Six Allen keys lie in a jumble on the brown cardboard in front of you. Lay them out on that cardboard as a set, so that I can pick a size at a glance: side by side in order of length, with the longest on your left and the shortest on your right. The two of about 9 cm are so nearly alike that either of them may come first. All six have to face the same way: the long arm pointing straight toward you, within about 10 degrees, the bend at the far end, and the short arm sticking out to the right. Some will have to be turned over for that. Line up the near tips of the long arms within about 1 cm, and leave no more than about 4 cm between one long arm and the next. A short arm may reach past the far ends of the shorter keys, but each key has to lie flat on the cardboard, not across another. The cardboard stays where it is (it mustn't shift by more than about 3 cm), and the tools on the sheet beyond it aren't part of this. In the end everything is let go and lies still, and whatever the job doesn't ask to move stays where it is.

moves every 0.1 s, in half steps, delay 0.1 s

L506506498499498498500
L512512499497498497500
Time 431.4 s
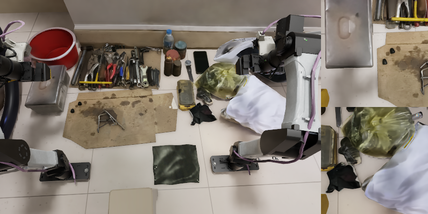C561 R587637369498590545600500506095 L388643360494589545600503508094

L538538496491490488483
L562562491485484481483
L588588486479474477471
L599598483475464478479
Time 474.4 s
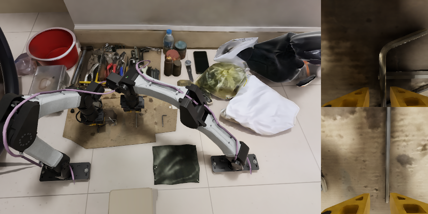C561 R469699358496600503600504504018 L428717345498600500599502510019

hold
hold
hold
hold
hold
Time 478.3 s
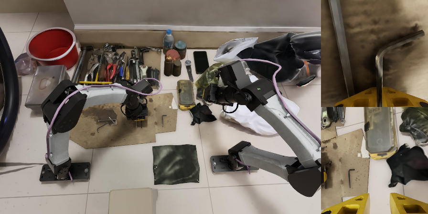C561 R550659353474584547595532496018 L481718352515599498599485506004

R494506508 L511496503
R494504508 L511496503
R496500507 L511496503
R498496507 L509496504
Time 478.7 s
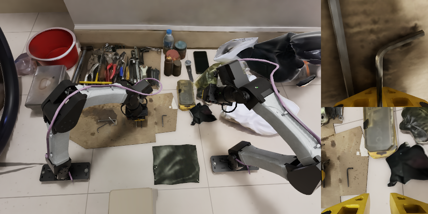C561 R549661354474585545595530497018 L481718351515599498599485506004

R497494505 L507496504
R497496505 L505496503
R499496502 L503496503
hold
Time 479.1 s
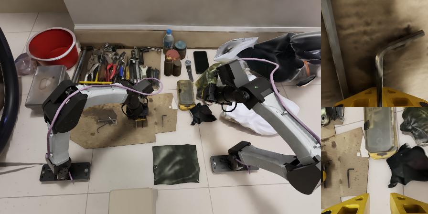C561 R549660354474585546595531497018 L482718352516599498599484505004

hold
hold
hold
L500500500498500501515
L500500500498500501515
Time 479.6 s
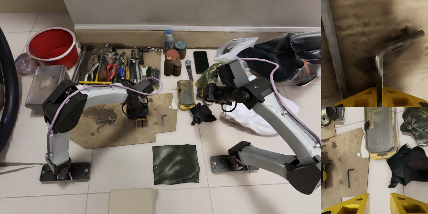C561 R549660354474585546595531497018 L483717352516599498599484505009

L498500501499500502510
L495502497
L493504496
L495502497
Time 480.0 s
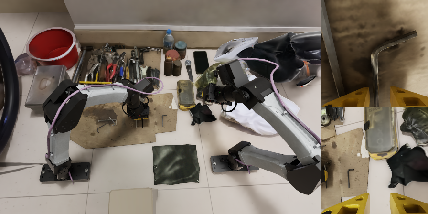C561 R549660354474585546595531497018 L483717352516599498599484505018

L498492501502500499500
L501482502503500497500
L504454507510502491500
L507428511516502483500
L486422508523516485500
